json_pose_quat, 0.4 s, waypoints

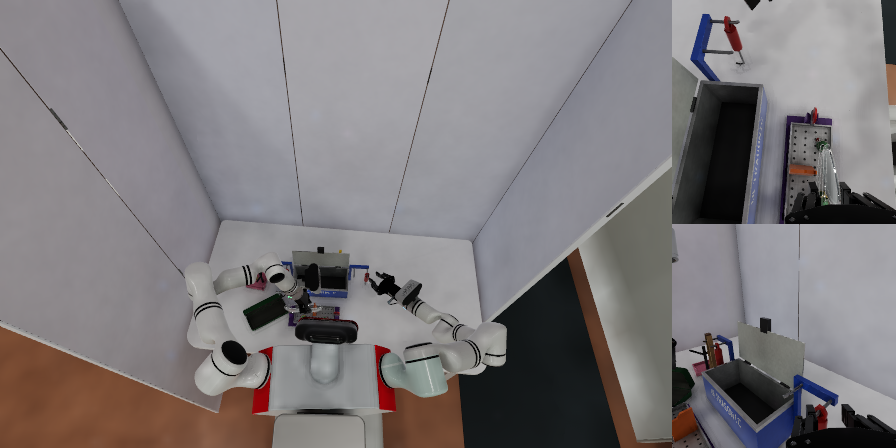R 398 -182 156, 69 64 -34, 68 -74 0, 31. L 293 69 134, 0 -27 -96, -100 -2 1, 25. Camera -186 -14 1447, 54 -1 -84, 0 -100 1
{"right": {"position": [0.398, -0.182, 0.156], "rotation": [0.210, -0.763, -0.296, -0.535], "gripper": 0.031}, "left": {"position": [0.293, 0.069, 0.134], "rotation": [0.099, 0.709, -0.691, 0.095], "gripper": 0.025}}

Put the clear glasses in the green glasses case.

{"right": {"rotation": [0.209, -0.764, -0.296, -0.535], "gripper": 0.032}, "left": {"position": [0.240, 0.194, 0.133], "rotation": [-0.027, 0.713, -0.642, 0.280], "gripper": 0.020}}
